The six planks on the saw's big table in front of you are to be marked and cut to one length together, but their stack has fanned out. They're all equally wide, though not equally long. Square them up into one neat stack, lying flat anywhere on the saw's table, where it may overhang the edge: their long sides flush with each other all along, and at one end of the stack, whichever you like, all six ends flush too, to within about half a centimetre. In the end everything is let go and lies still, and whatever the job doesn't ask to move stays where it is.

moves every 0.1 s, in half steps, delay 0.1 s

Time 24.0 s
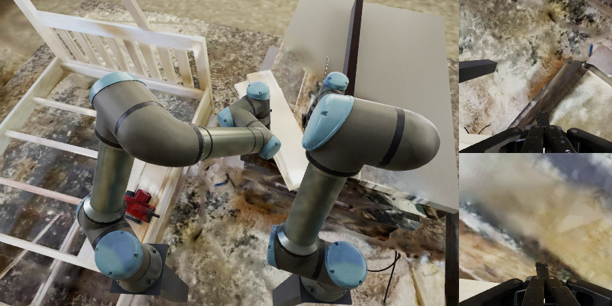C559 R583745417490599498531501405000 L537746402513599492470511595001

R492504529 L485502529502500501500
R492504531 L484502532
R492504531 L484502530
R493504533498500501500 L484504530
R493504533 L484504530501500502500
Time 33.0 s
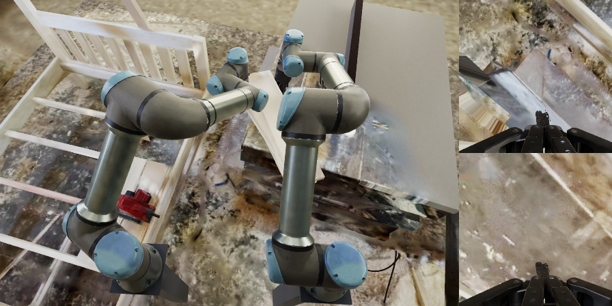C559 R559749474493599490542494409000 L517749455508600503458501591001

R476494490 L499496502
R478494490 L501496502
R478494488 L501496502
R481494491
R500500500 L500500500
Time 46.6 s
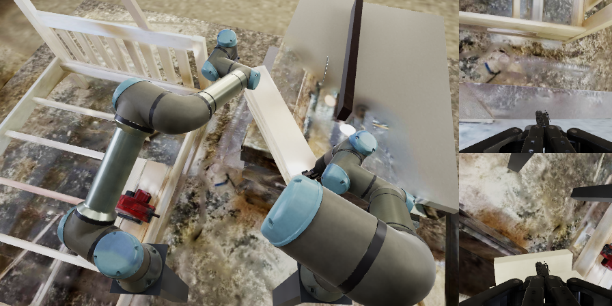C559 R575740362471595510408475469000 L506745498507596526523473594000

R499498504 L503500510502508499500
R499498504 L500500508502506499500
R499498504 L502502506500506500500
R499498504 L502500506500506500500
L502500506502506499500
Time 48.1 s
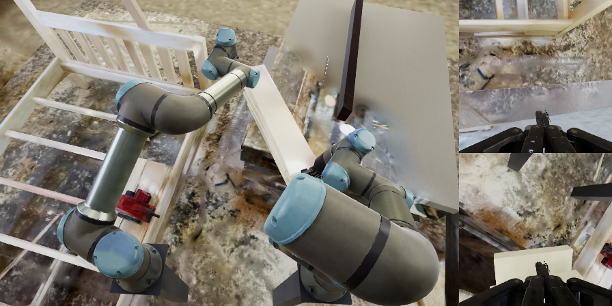C559 R575739363471595510408475469000 L507746502510596528535470589000

hold
hold
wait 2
R497498505 L499500502
R496496509 L496500507502498499500
R494496514 L493500510
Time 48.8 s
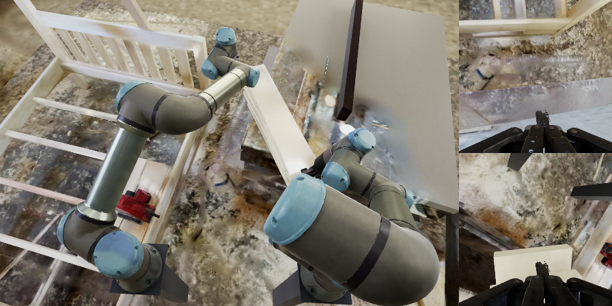C559 R574739364471595510408475469000 L507746503510596528536470588000

R494496516 L493502512504498501500
R497498511 L493504510
R500500506 L493502512
R510500493 L501502516504510501500
R519500486 L509500524508520500500
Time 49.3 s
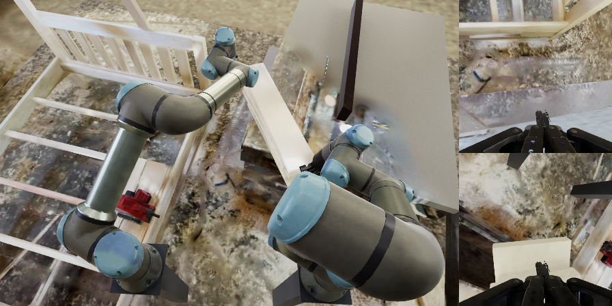C559 R574738366471595511408475469000 L506746506510595530536469588000

R525498478 L515500525508524500500
R526502480499482496500 L515500525508524500500
R528502482500466492500 L515502523506522500500
R532504487501454489500 L517502524508524500500
R532504487502456491500 L519502522508524500500
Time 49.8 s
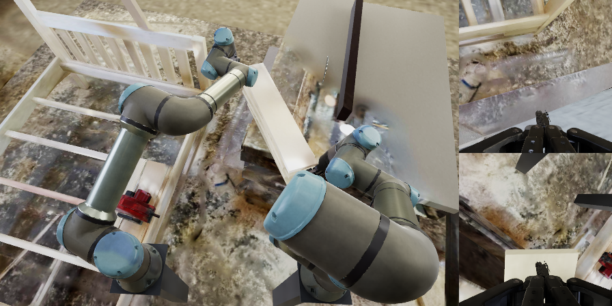C559 R580738363473596507414479454000 L509746511516593533552463577000

R531506491502454491500 L522502519508524500500
R531506493502454491500 L524502518506524498500
R530506497502454491500 L524500518506522498500
R529506500502454491500 L523500516506522498500
R528506504502454491500 L522502512508522498500
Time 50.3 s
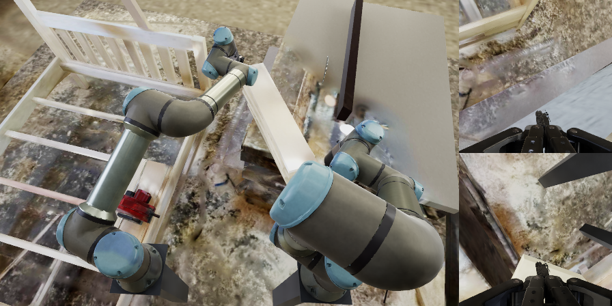C559 R586738362478598500435485426000 L515746516523591535565459564000

R527506507504454491500 L526502511507522496500
R527506509506456492500 L526502509505522496500
R524508510506456492500 L526500509506520498500
R522510512505454494500 L525500507506520498500
R521510515505454494500 L524502505506520498500
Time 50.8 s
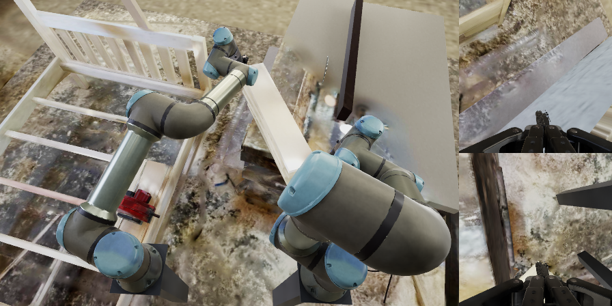C559 R592739365484599498464492407000 L520747518531589535574455551000

R520510517507454494500 L528502504505520496500
R516508518507456494500 L526502503505518496500
R512510519507454494500 L525502501505518496500
R512510519507454496500 L523500500503518497500
R508512521507454496500 L522500498503516497500
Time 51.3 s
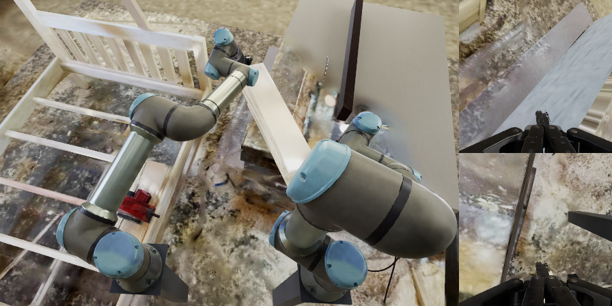C559 R595741370488599499499499400000 L526747518538586533579451537000

R507510523508456498500 L522500496503514497500
R500510523508456498500 L520502496503514497500
R500510523508456498500 L520504496503512497500
R498510513504470501500 L516502485498510499500
R500508506501486502500 L511504474492508500500
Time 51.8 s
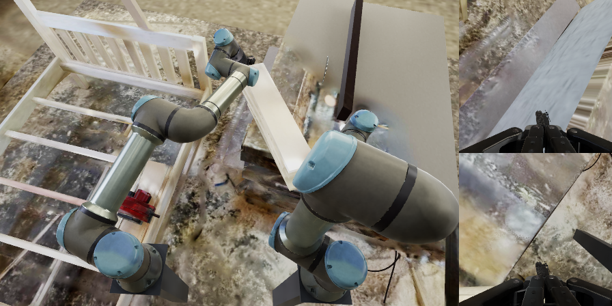C559 R595743375490599502532505405000 L530747518543585531581448528000

R501506498 L510506464488508501500
R501506498 L512502463488506501500
R501506496499500502500 L512502463488506501500
R501506496 L512500463488506501500
R499506496 L509500474492506500500
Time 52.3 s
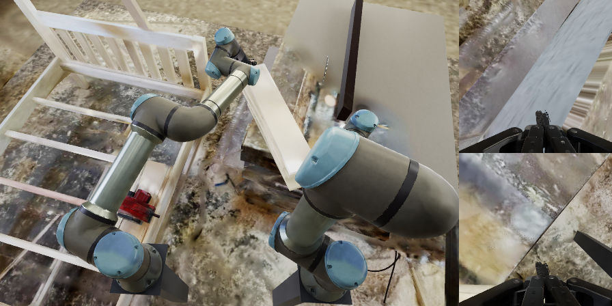C559 R595744375488599502533506406000 L531748510544588520583452529000

R499506496499500502500 L509498474492504500500
R499506498 L511498472492504500500
R501506496497500503500 L511498466490506501500
R501506498 L512496463488506501500
R501506496497500503500 L511496466488506501500
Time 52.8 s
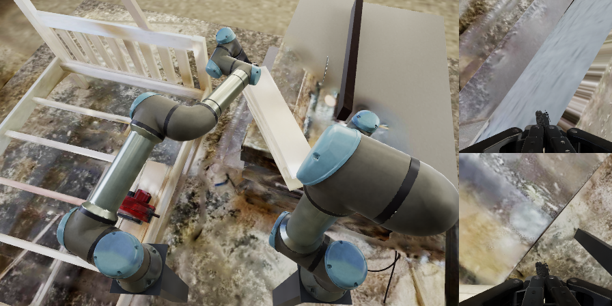C559 R595744375486599501532505406000 L533749504544589512584455529000

R501506498 L513494465487506499500
R501504498 L508494479494504500500
R499504498 L510492478
R499504498499500502500 L512492476
R499506498 L513492467
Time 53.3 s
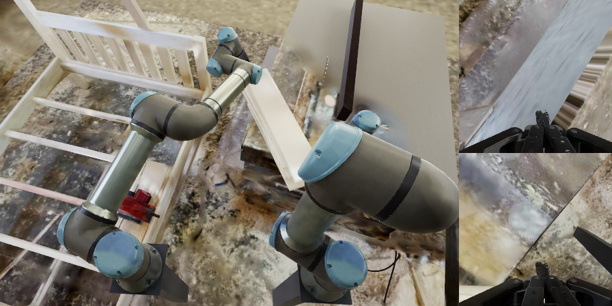C559 R595745375485599500532505406000 L534749498543590506585457530000

R501506496 L515492466
R501506496499500502500 L516490468
R501506496 L516492468
R499506498 L514492469
R501504498499500502500 L513492471
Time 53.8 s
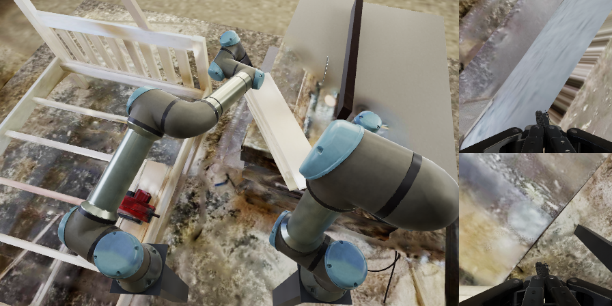C559 R595746375483599500532505405000 L537748491543590506585457530000

R501504498 L513492473
R501504498 L512494476
R499506498499498502500 L512494476
R499506498 L512494476
R501506498 L512494476
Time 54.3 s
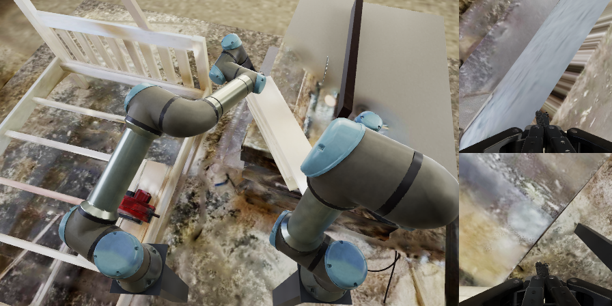C559 R595746375481598500533506406000 L538748486543590506585457530000

R501504498498500501500 L512494478
R501504498 L512494478
R501504496499500502500 L510494485
R499504496 L510494485
R499504496 L509494487
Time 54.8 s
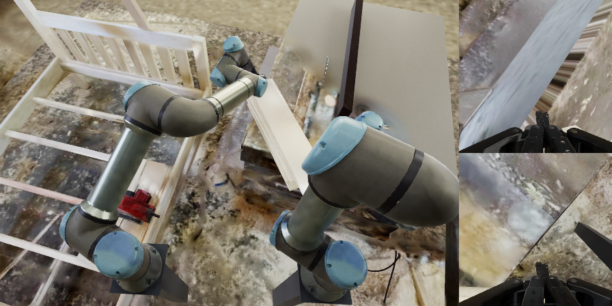C559 R595747375480598500533506406000 L540747482543590506585457530000

R499504496 L510496483
R501504496 L507496488
R501504496496500501500 L507496490
R501504498 L507494490
L509494487
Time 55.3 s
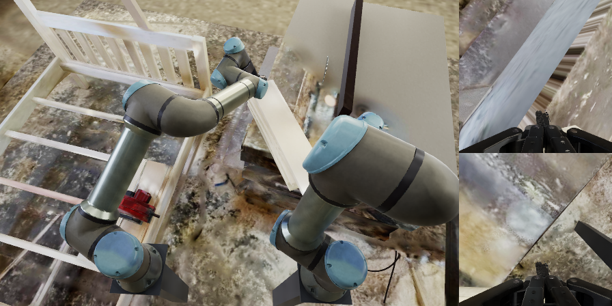C559 R595747375479598498533505406000 L541747480543590506585457530000

L507496488
L507496490
R500502500 L505496490
L507496490
L505496490
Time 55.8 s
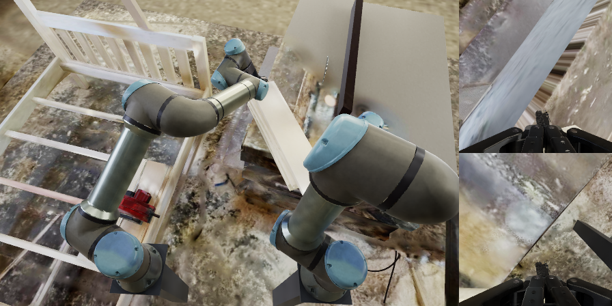C559 R595748375479598498533505406000 L541747478543590506585457530000

L506496492
L506496492
R499500498501500502500 L506496492
R500502500 L506496492
L506496492
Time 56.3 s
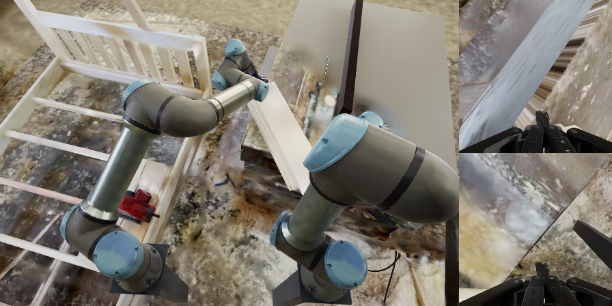C559 R595748375479598498533505406000 L542747477543590506585457530000

L506496492
L507496490
L506496492
L506496492
L507496494
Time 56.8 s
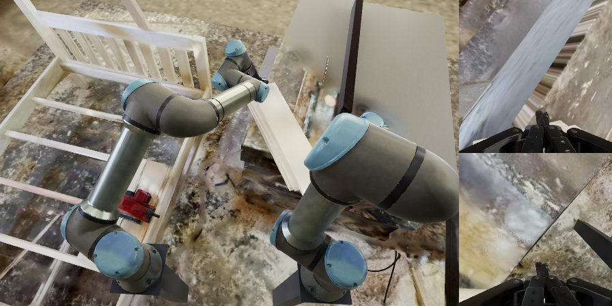C559 R595748375479598498533505406000 L542747476543590506585457530000

L505496494
L505496494
L505496496
L505496496
L505496496
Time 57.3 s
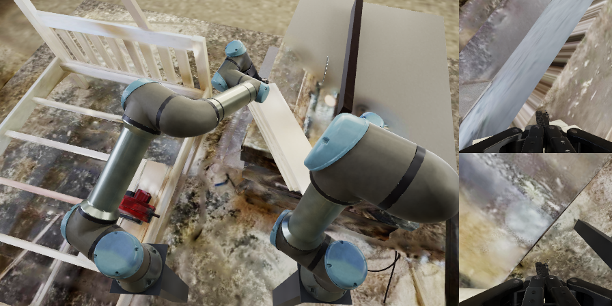C559 R595748375479598498533505406000 L542747475543590506585457530000

L503496497
L503496497
L503496497
L503496497
L503496497
L503498497
L503498497
L503496497
R496500509 L500496500500498500500
R492500521 L495496506500496500500
R488500531 L492496509498492501500
R489502532 L489496512499492502500
R488502531498500499500 L485498513499490502500
R488502531 L485500513501492502500
R488500531 L485500513501492502500
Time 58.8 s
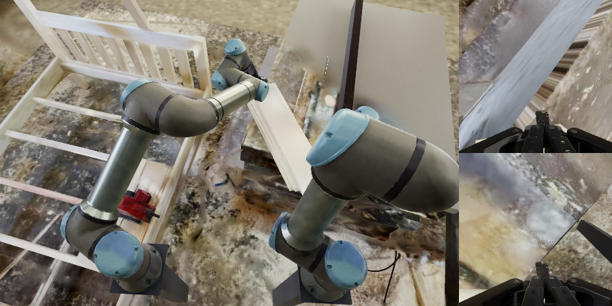C559 R592748383479598498533505406000 L540747477542590508584458536000

R491502527 L489498512501492502500
R489502528499500498500 L488498508499490502500
R487502529 L487498506499488502500
R488500531 L487498506499488502500
R490502530498500499500 L487498506499488502500
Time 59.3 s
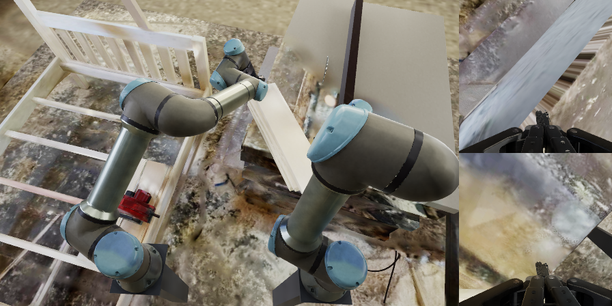C559 R590748389480598498533504406000 L537747479539591510581460542000

R489502528 L489498505499488502500
R487502529497500497500 L487498504499488502500
R489502528 L487496504499488502500
R489502528 L488496503499490502500
R491502527 L488496503499488502500
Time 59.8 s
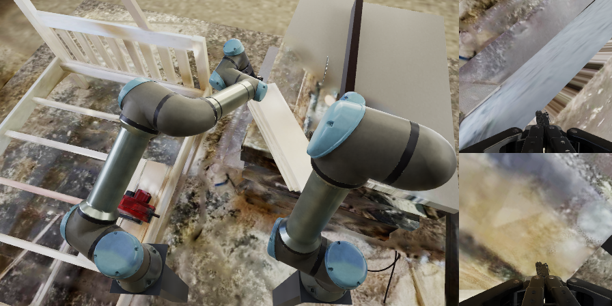C559 R588748396481598497533503406000 L535747480537592512578462550000

R489502528 L488498501499488502500
R489502528499500498500 L488498501499488502500
R487502529 L488498501499490502500
R487502529 L490498501499488502500
R490502530498500499500 L489498499499488502500
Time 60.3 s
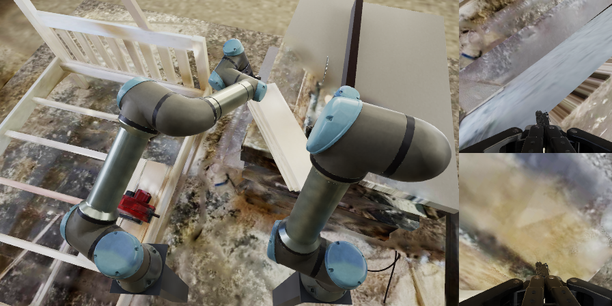C559 R585748403482598497533503406000 L532747480534593514574465557000

R489502528 L490496501499488502500
R489502528 L490496501499490502500
R489502528499500496500 L490496501499490502500
R489502528 L489498499499490502500
R489502528 L489498499499488502500
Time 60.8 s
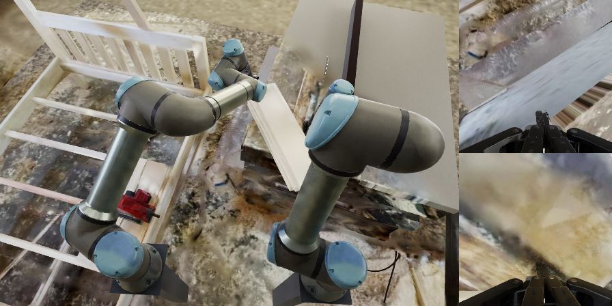C559 R583748410484599496533502406000 L530747480531594515570467564000

R489502528 L491498496499488502500
R490502530 L491498498498488501500
R488502531 L491498498498488501500
R488502531498500499500 L489498499498488501500
R487502527 L487496499499488502500
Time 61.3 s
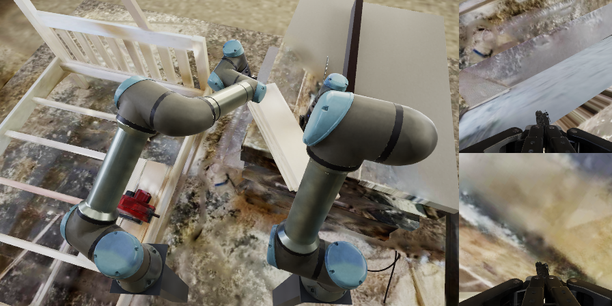C559 R580748417484599496533501406000 L528748479528595516564469571000

R489502526 L489496499499490502500
R491504526499500496500 L491496496499488502500
R490504530 L490498495499488502500
R490504530 L491498496498488501500
R490502530 L491498498498490501500
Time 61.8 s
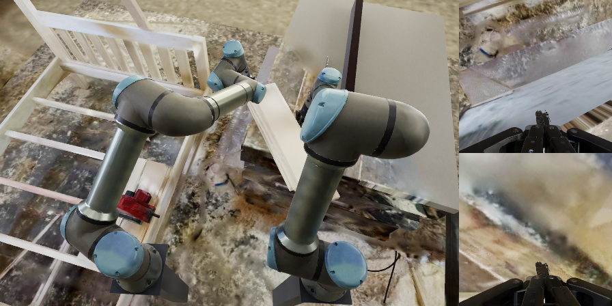C559 R578748424486599495533500406000 L525748478525595517558472577000

R489502528 L491498496496488501500
R487502529498500499500 L489498497497488503500
R489502526 L491498496499488502500
R489502528 L493496496498490501500
R491502527499500498500 L494496493498490501500
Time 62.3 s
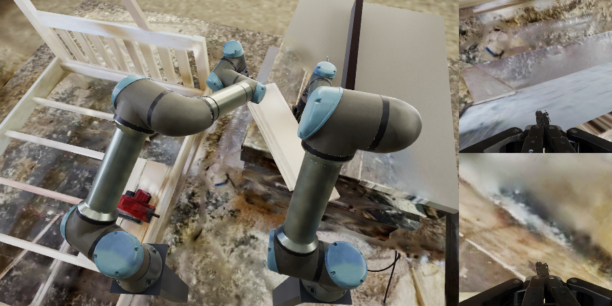C559 R576748431486599495533500406000 L524748477522596517551474582000

R490502530 L492496494498490501500
R489504528499500496500 L490498495499488502500
R489504528 L493498496498488501500
R487504529 L494498495496488501500
R490502530 L492498494498488501500
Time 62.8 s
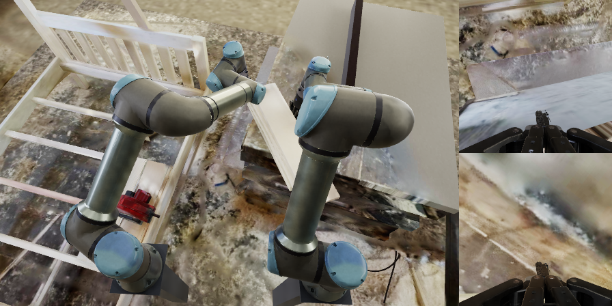C559 R573748438488599495533499406000 L522748476520597516544476587000

R489502528498500499500 L492498494498488501500
R489502528 L492496494498488501500
R489502526 L494496493496488501500
R489504528499502496500 L493498491496488501500
R489504528 L493498491498488501500
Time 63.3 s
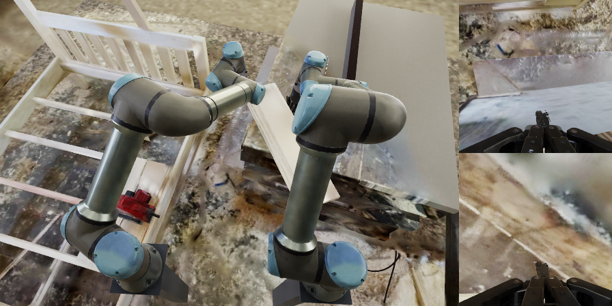C559 R571748445488599494533498405000 L520748474518597515536479591000

R490504530 L493498491498488501500
R490502530 L493498491498486501500
R489502528 L494498493496486501500
R489502528498500499500 L495498491496486501500
R489504528 L495496491496488501500
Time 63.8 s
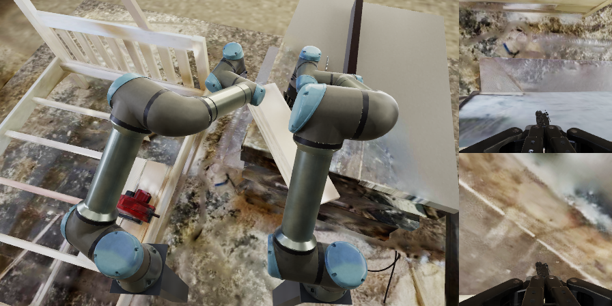C559 R569748452489599494532498405000 L518749472515598514526482595000

R489504528 L497496490498488501500
R489504528499500496500 L495498491498488501500
R489502528 L495498491498486501500
R490504530 L495498491496486501500
R489504528 L495498491496488501500
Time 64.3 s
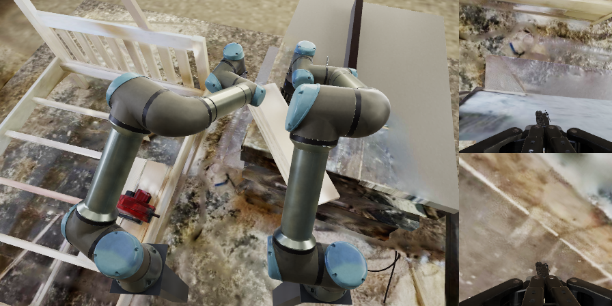C559 R566748459491599493532497405000 L517749470513598514516484597000

R489504528 L497498490496488501500
R489502526498500499500 L497496490498488499500
R489504528 L499498490498486499500
R487504529 L499498490498486499500
R488504531499500496500 L499498490498486501500
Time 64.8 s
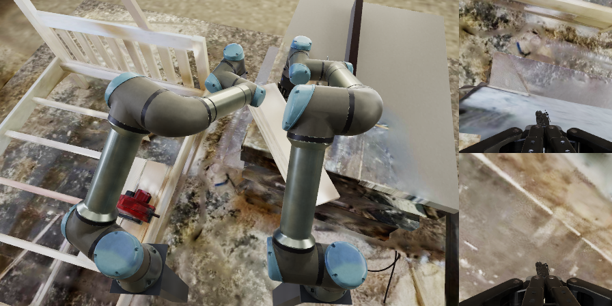C559 R564748466491599493532496405000 L517749468512598512507487599000

R487502529 L497498488496488501500
R491502527 L497498490496488501500
R494504516 L497498490498488499500
R498504507 L500496492498488499500
R499504498 L501498483496478499500
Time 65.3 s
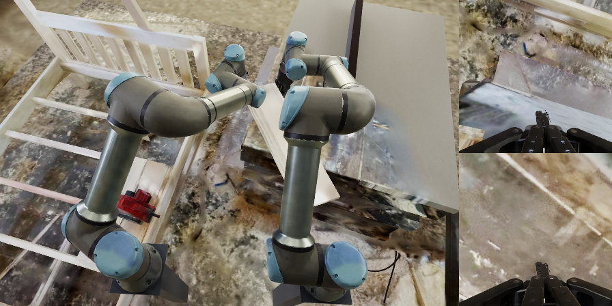C559 R562748471493599493532495405000 L516749466511599511497490599000

R499504498 L505498474491468498500
R499504498 L504500476493470498500
R499504498 L505500476493472498500
L509500474493468498500
L510498476493470498500
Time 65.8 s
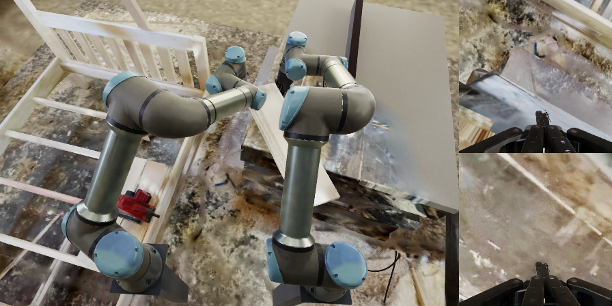C559 R562748471493599493532495405000 L517750460510599507474496596000

L508498479495484497500
L509500481
R495500497 L508500483
R490500495 L505498494
R486498494
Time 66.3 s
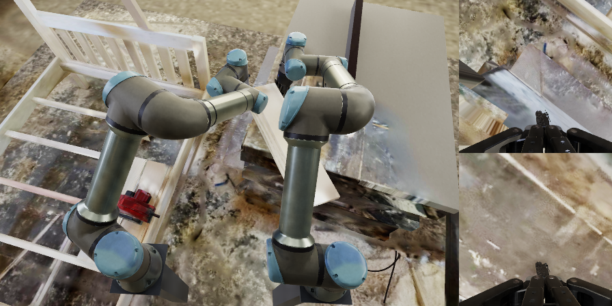C559 R561749470493599492532495405000 L519750456511599505467498594000

R486496496
R487492499
R487492499
R487492499
R487492499
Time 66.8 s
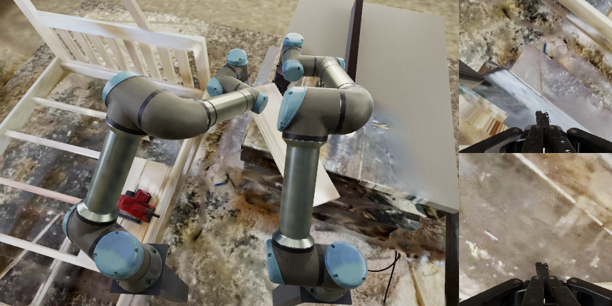C559 R558749470493599492532494405000 L519750456511599506467498594000

R487492499 L502500501
R487494499
R489494499
R494494500
R496494499 L504502501
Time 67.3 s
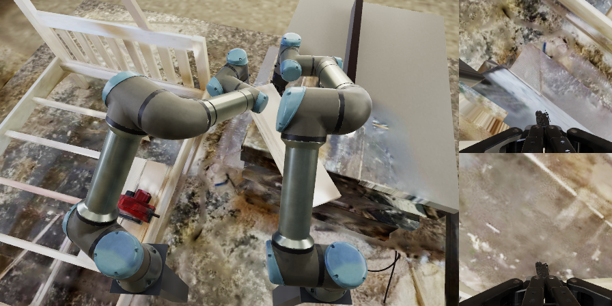C559 R557748469493599492532494405000 L519749457511599506467498594000

R496494501 L509502502
R496494501 L511498503
R496494501 L509498502
R498494501 L509496504
R498494501 L509498504
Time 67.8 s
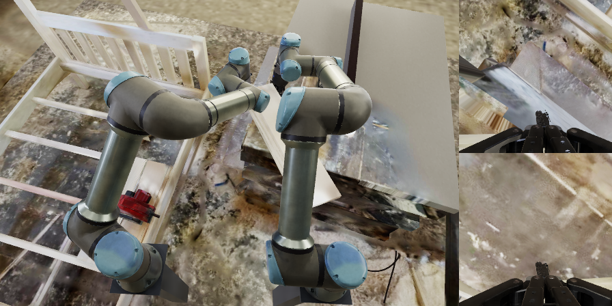C559 R556748469493599492532495405000 L521748457511599506467498594000

R498494501 L507500502
R498496501 L507500502498502501500
L507502502
L509500502
L509500502498500501500
